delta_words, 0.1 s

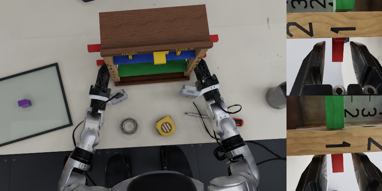R 170 757 242, -33 0 94, 1 -100 0, 34. L -118 758 218, 17 0 99, -2 100 0, 32. Camera 831, 0 99 17, 100 0 0

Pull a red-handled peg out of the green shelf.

R left 3 down 1 away 14 tipaway 0 close 1 L right 2 away 15 cw 1 tipright 1 open 1
